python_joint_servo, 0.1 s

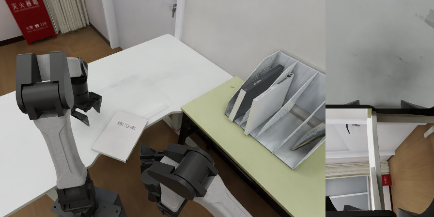R joints 70 149 51 84 48 100, 261 171 -3, 92 35 -16, -15 -6 -99, 57. L joints 27 114 76 -48 -9 -58, 323 402 50, 1 18 -98, 100 -8 -1, 73. Camera -119 -4 716, 64 17 -75, 27 -96 2
right.servo_j([1.216, 2.604, 0.891, 1.471, 0.839, 1.749])
right.gripper.move(0.057)
left.servo_j([0.465, 1.983, 1.333, -0.831, -0.159, -1.014])
left.gripper.move(0.073)

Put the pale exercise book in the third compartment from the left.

right.servo_j([1.225, 2.644, 0.980, 1.460, 0.857, 1.693])
right.gripper.move(0.058)
left.gripper.move(0.074)
